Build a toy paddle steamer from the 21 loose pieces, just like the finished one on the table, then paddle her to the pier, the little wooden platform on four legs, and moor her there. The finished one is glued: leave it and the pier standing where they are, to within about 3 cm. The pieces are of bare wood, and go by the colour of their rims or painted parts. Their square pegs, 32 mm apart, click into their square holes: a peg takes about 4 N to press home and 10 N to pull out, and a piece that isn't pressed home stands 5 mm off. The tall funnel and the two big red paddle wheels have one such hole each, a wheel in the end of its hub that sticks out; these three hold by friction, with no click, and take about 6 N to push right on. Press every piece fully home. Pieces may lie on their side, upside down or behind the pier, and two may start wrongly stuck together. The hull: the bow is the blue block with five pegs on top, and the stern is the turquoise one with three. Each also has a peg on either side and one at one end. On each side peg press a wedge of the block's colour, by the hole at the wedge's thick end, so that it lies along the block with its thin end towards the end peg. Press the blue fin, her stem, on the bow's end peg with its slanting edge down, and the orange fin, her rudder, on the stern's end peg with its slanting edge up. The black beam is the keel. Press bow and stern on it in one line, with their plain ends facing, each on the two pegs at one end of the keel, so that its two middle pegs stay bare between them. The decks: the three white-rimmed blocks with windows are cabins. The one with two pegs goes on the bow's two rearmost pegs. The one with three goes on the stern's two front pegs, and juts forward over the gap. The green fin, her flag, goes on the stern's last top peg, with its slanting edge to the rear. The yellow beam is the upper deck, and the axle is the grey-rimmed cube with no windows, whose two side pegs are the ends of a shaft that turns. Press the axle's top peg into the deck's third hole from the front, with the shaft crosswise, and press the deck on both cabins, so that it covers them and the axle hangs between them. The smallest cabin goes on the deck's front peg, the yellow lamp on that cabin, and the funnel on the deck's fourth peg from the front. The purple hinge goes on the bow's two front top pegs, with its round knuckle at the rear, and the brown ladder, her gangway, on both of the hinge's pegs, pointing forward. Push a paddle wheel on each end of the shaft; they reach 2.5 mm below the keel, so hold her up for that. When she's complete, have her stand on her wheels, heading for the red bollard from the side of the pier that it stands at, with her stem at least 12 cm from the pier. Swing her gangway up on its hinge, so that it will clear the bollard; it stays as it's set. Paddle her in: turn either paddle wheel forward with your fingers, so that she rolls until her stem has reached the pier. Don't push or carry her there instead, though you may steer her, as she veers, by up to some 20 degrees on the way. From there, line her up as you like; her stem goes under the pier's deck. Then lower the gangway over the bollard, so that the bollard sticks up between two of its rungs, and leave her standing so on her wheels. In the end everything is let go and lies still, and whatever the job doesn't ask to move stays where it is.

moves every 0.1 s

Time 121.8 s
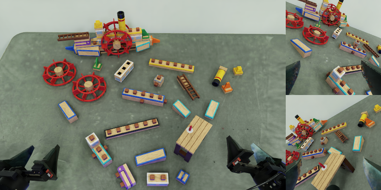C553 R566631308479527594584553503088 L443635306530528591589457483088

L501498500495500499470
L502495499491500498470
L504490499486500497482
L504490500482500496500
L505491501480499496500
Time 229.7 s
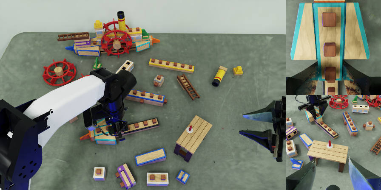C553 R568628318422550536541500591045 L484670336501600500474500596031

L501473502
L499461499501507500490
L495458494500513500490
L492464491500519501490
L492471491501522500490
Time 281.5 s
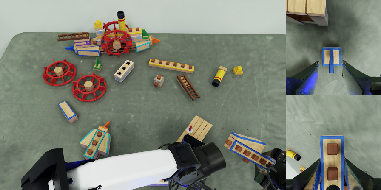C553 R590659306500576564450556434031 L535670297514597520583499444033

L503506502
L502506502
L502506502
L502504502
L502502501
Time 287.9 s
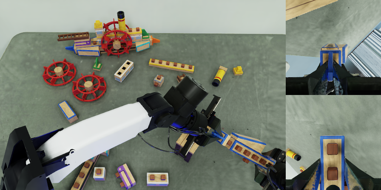C553 R590659306500576564450556434031 L557637313576565499550443565005

hold
L502503499
L503505498499500499495
L504505498
L504503499
L504502499
L505502499
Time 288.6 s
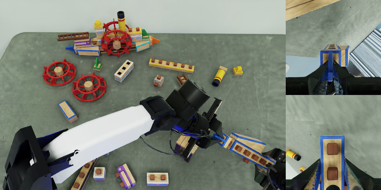C553 R590659306501577564450556434031 L559640313576565498550444566005

L505501499
L505500499
L504500499
R498499501 L503500499
R497499501 L503499498
R497499501 L503499498
R497499501 L502499498
R497499501 L502500498
R497499501 L502500498
R497499501 L502500498
R497499501 L502499498
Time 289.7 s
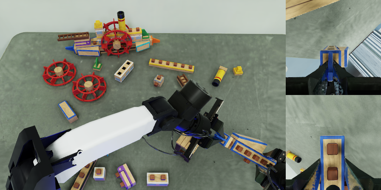C553 R590659305502577564449556434031 L560640313576565499549443566005

R497499501 L502499498
R497499501 L501500498
R498499501 L501500497
R498499501 L501500498
R498499501 L498498498
R498499501 L495496499
R498499501 L495496500
L495496499
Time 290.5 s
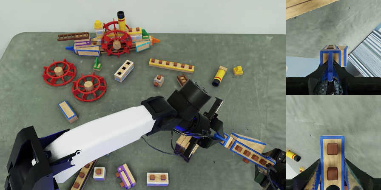C553 R590659305500577564450555434031 L559639313576565499549443566005

L495496499
L496497500
R502500500 L497497500
R502500500 L498498499
R502500500 L499499499
R502500500 L500500499
R502500500 L502501499
R502500500 L503502498
L505502498
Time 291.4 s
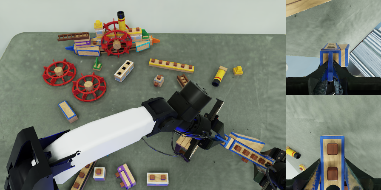C553 R589659306499576565450556434031 L560640312576565499550443566005

R504501498 L502501501
R503501498
R502501499
hold
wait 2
R499498501501499500490 L502504497499499500495
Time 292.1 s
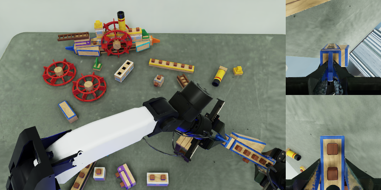C553 R590659306500576565450556434031 L560640312576565499550443566005

R496495503502498501490 L506507494498500500495
R495494504503497501490 L506507493499501501495
R493493506504496502490 L504506493500503502495
R492492507504496503490 L502505493499504501495
R491491507504495503490 L502506493498504500495
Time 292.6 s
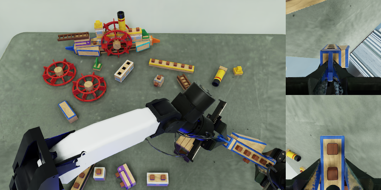C553 R590659306501577564450556434031 L562641312576565499549444566005

R491491507505495503490 L502506492498503500495
R491492506505496503490 L502506492
R490492506505495503490 L502506492
R490492507504495503490 L502506492
R490493507504495503490 L501507492
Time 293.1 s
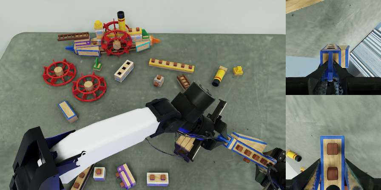C553 R590659306501577564450556434031 L562640312576565499549443566005

R490493506504495503490 L501506492
R493495504503497503490 L500503494499502501495
R495498502502498502490 L499502497500501501495
R496499501501499502490 L497500499
R498501500500499501490 L496499500500500500495
R500503498499500500490 L495498502
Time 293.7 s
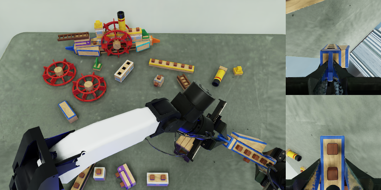C553 R590659306501577564450556434031 L562640312576565499549443566005

R500503498 L496498502
R500502499 L497500501
R499501500500500501490 L499501500
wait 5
L499500500500500501515
L499500500500500501515
L499501500500500500512
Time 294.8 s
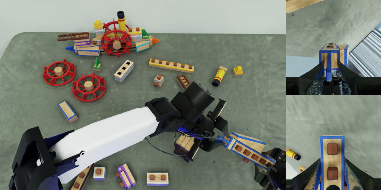C553 R589659306500577564450556434031 L562640312576565499549443566018

L499502500
L499502500
hold
hold
L492495500
L485488501
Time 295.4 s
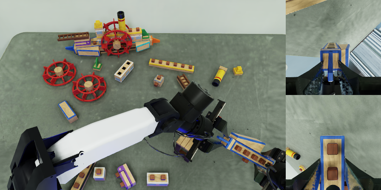C553 R589659306499576564450555433031 L561640312576565498550444566019

R502500499 L476483506501499502500
R505502497498502497490 L471480515503498502500
R506503497498502497490 L469489523504497503500
R504503497498502498490 L470499529505497505500
R496497502498500502490 L470505531505497507538
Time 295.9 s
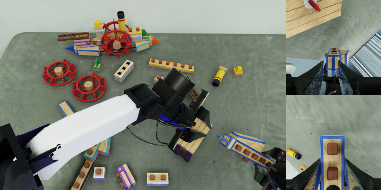C553 R589659306499576565450556434031 L549636317573568499552445566020

R489492507497498506490 L471505531505497507538
R481485512497496511490 L471505532505497507524
R475482514496495514490 L471508532505497507506
R471482514495495515490 L470510531505497508500
R470483514494495515490 L470510531505497508500
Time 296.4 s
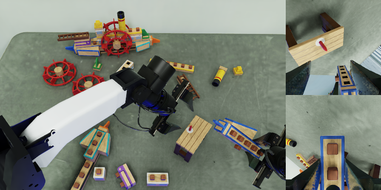C553 R580651313482578560446543428031 L535641330565576504556449565056

R470483513493496515490 L469509529505497508500
R470483512493496516490 L467509529504498508500
R469484511492496515490 L466509528504498508500
R467485510491496515490 L466510527503498509500
R466485509490496515490 L465510525503498509500
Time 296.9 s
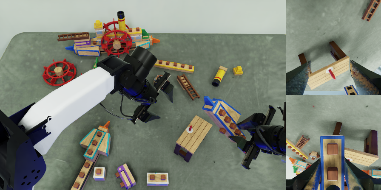C553 R566642320461578550445523420031 L522646340556583507561454565057

R467485509489496514490 L464510524503499509500
R466486508489496514490 L463509523502499509500
R466487508488496514490 L463509522502499509500
R465489507487495513490 L462510520501499509500
R465489508487495512490 L461509519501499508500
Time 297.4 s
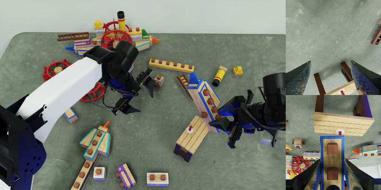C553 R551635326443575534449500414031 L506651349546589506565461565057

R464491507486496512490 L460509518501500508500
R464492507486496512490 L460509517501500509500
R463494506485496511490 L460509515500500509500
R463495506485496510490 L459508514499500509500
R463498506485496509490 L458508512499501508500
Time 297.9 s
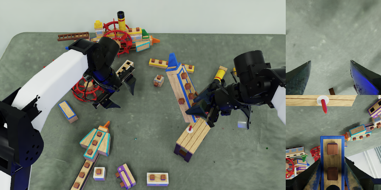C553 R534631332431570516456477413031 L490655355537593503570470565057

R464500506485496509490 L457508511498501508500
R464502506484496508490 L457508509498501508500
R464504505484497508490 L457508507498501508500
R464507505485497507490 L457507506497502508500
R465509505485497506490 L456506505497502507500
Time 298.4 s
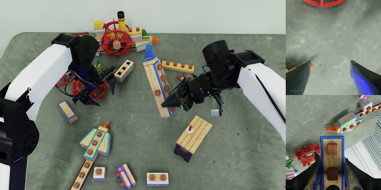C553 R518633338424564500464457417031 L472659358529596498573479565057

R466512505486496505490 L456506502496502507500
R467514504485496505490 L456506501496502507500
R467517503486497505490 L457505500496502507500
R468518502486497504490 L459505498495502506500
R470518501487497504490 L463504497496502505500
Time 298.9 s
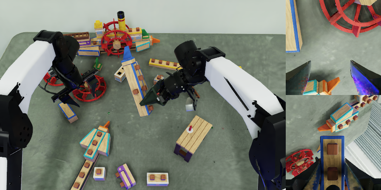C553 R504640342421560487471444423031 L456662358523597490576488564057

R472518499487497504490 L465504496496502505500
R476517497488497503490 L469503497496502504500
R478516496489498503490 L472502496496501504500
R481514495490498502490 L475502496497501503500
R482513496491498502490 L477501496497501503500
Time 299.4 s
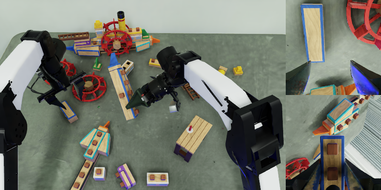C553 R492648344420555477475434429031 L444664356520597483578495562057

R485512495491498502490 L479501497498501503500
R487512494491498502490 L480501497498501503500
R492508494493499502490 L486500498498500503500
R493507493493499501490 L488502498498500503500
R493507494493499501490 L488502498499500503500
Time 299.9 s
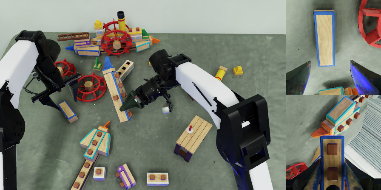C553 R488651344420553473477431431031 L440665355519596480579497561057

R493507494493499501490 L488501499
R494507494493499501490 L491503500
R494506494493499502490 L493504502
R495506493493499502490 L494503502
R494506493494499501490 L494502502
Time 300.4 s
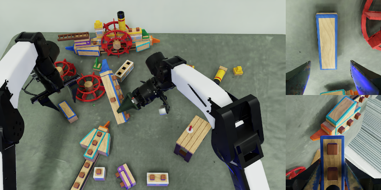C553 R486654343420552471478429433031 L439666355519596480579497561057

R494506494494499501490 L494501501
R495505494494499501490 L494501500
R498504495494500501490 L494500500
R499503495495500501490 L494500500
R499502495495500501490 L495499501
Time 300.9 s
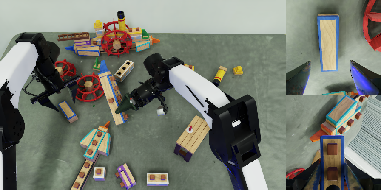C553 R484655343420552470478428434031 L438667355517596480579498561057

R499502495495499501490 L496499501
R499502494495499501490 L498499500
R500503495496499501490
R500502497
R500502498
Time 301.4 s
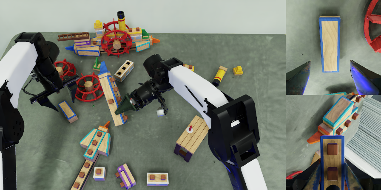C553 R484655342419550467479425437031 L438666355517597480579499561057

hold
hold
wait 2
L500503499
L500507499
L501509500
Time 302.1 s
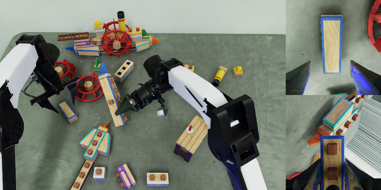C553 R484655342420549467479425438031 L438668354517596479579500561057

L501510500
L502510500
L502509501
L502507502
L502505501
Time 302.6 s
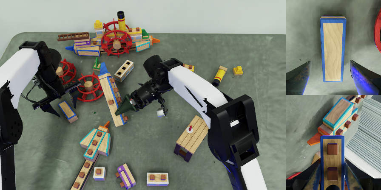C553 R484655342420549467479425438031 L438673353517596479579500562057

L502506501
L502505501
L503506501
L503506500
L502504501
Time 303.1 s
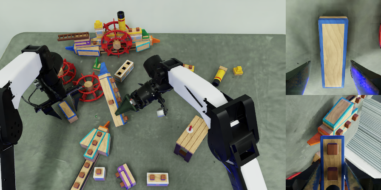C553 R484655342420549467479425438031 L438676353517596479579500562057

L501500502
L501499502
L501499502
L501499502
L501499502
L501499502
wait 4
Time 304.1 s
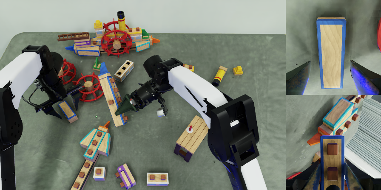C553 R484655342420549467479425438031 L439676353517597480579499562057

L500500500499500500460
L500500500499500500460
L500502498499500500460
L500503497499500500470
L500503498499500500470
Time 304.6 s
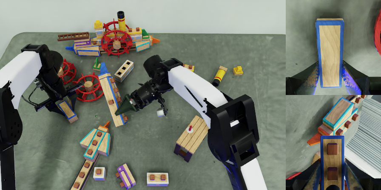C553 R484655342420549467479425438031 L439675354517597481579499562031

L500503498498500500470
L500502498
L500502498
L500502498
L500502498
L500502498
L500502498
L500502498
L500501499
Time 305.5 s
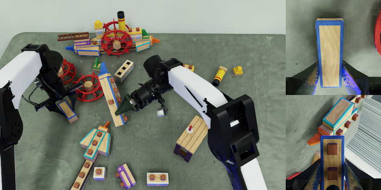C553 R484655342420549467479425438031 L439675354517597480579499562031

hold
L500501498
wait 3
L500489500
L500477501
L505459500503501500490
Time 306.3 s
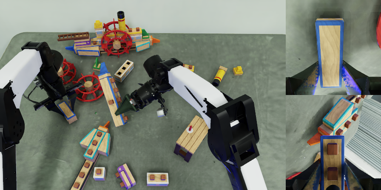C553 R484655342420549467479425438031 L439672352517596477579501561031

L509446503508503500490
L518441502514505500490
L523443500517507501490
L526448499520508501490
L526453500521508500490
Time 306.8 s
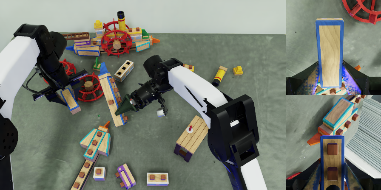C553 R484655342420549467479425438031 L449651350515599491585492552031

L525459500521508499490
L525463500521508499490
L526467500521508498490
L528468500522508497490
L527472500522508496490
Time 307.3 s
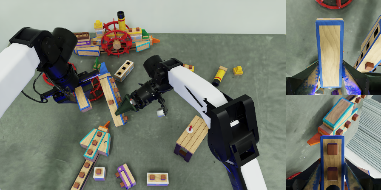C553 R484655342420549467479425438031 L460640345517598510590481538031

L527474500522508496490
L525478502520507496490
L524479503519506495490
L521481503518505495490
L520481504517505495490
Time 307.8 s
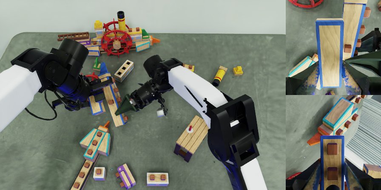C553 R484655342420549467479425438031 L472637340524593529593470521031

L517484507515504495490
L515487510514503495490
L509486510511501496490
L507486512510500497490
L504487513508500497490
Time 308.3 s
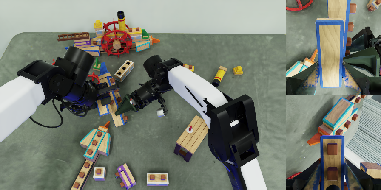C553 R484655342420549467479425438031 L476639341527590535593466515031

L504487512507500497490
L504489512507500497490
L505489513507500497490
L504488512507500497490
L504489512506500498490
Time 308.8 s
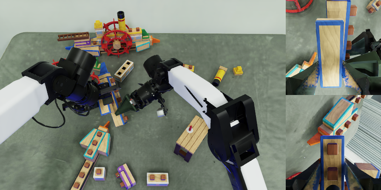C553 R484655342420549467479425438031 L477641343527589535593466515031

L504489512506500498490
L503487511507500497490
L503483510508500497490
L502483509507500497490
L502482509507500497490
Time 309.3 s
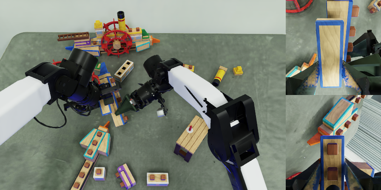C553 R484655342420549467479425438031 L477643343527590535593466515031

L502482508507500497490
L503482508507501497490
L502486507505501498490
L502492504503501499490
L501496502
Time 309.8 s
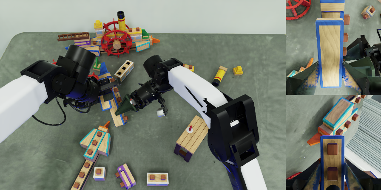C553 R484655342420549467479425438031 L477639345529587540592463513031

L501498501
L501498500
hold
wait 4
L501502502
L502504504501499500490
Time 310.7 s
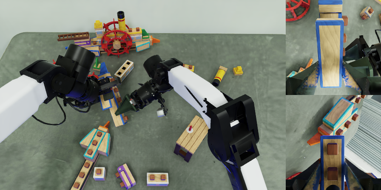C553 R484655342420549467479425438031 L478638346530586541592463512031

L502505505
L501507504
L499509503
L499509503
L499509504
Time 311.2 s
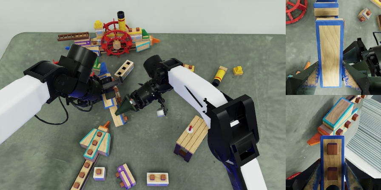C553 R484655342420549467479425438031 L479639348530586542592462512031

L499508503
L499506501
L498505501
L498505501
L498505501
L498505501
R499498500 L498504501
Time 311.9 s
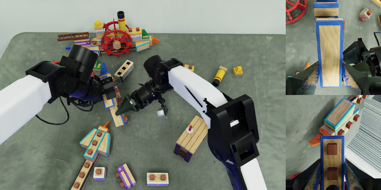C553 R484656342420550467479425438031 L479640348530586541592462512031

R499498499 L498503501
R499497499 L498503500
R499497499 L498502500
R499497499 L499502500
R499497499 L499502500
R499497499 L499501500
R499497499 L499502500
R499497499 L499502500
R499497499
R499497499
R499497499
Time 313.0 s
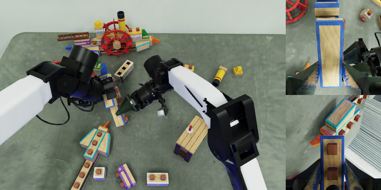C553 R485656342420551467478425438031 L479640348530586541592462512031

R498497499
R498497499
R498497499
R498497499 L498497497
R498497499 L497494495
R499498499 L497494494
L497496494
R501501501 L498498496
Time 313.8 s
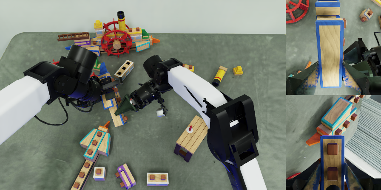C553 R484655341419548466481423439031 L478639347529586542592463513031

R502502502 L499499497
R503505503502502497490 L502498498
R504506505502502496490 L503499498
R504506504502502496490 L503500499
R503505503501501497490 L503501500
